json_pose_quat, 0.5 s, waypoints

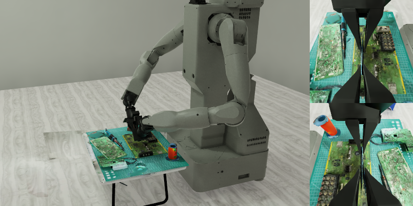R 464 0 90, 0 67 -75, 100 0 0, 12. L 463 63 84, 2 -70 -72, -100 -3 0, 5. Camera 934 1717 926, -31 -89 -34, -95 33 0
{"right": {"position": [0.464, 0.000, 0.090], "rotation": [0.253, -0.659, -0.662, -0.251], "gripper": 0.012}, "left": {"position": [0.463, 0.063, 0.084], "rotation": [0.264, 0.665, -0.645, 0.269], "gripper": 0.005}}

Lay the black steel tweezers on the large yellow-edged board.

{"right": {"position": [0.463, -0.018, 0.111], "rotation": [0.255, -0.659, -0.662, -0.251], "gripper": 0.025}, "left": {"position": [0.461, 0.062, 0.082], "rotation": [0.265, 0.665, -0.645, 0.268], "gripper": 0.000}}
